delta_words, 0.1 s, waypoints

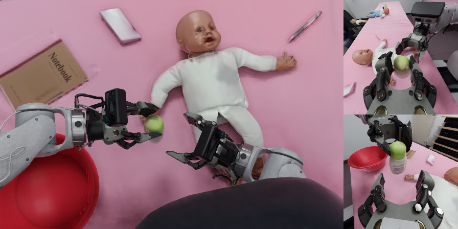R 10 845 159, -90 17 39, 40 1 92, 89. L -36 795 173, 97 22 12, 12 3 -99, 41. Camera 1038, 0 97 24, 100 0 0

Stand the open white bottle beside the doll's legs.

R left 6 near 2 ccw 1 tipleft 1 close 1 L right 4 away 2 tipnear 1 ccw 1 tipright 3 close 41
